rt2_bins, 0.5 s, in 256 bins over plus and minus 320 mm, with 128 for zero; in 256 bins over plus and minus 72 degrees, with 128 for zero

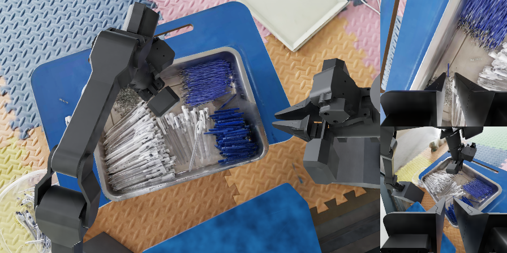R 169 -91 273, 37 67 -65, 70 -66 -29, 13. L 381 87 57, 5 -10 -99, -94 -33 -2, 14. Camera 137 81 761, 16 -7 -98, -38 -92 0

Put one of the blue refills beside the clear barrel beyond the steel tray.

0 128 128 128 128 128 128 214 129 128 124 127 128 128 215
